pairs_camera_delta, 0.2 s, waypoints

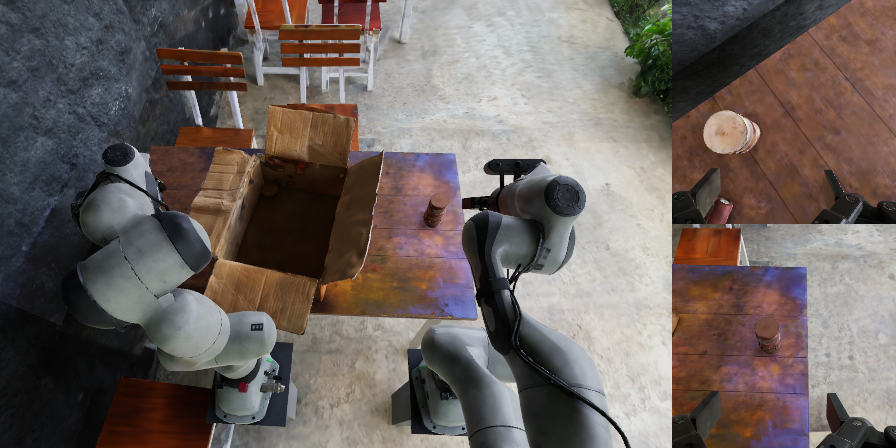R 382 -49 993, 3 -1 100, 100 0 -3, 87. L -583 -51 1214, -25 29 92, 62 -68 38, 86. Camera 1242, 0 -49 -87

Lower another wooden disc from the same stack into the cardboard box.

R: position x=+0 y=+0 z=+0 | L: position x=-34 y=+19 z=+16 rotation rx=-0.3 ry=+0.6 rz=+0.1 grip=+1
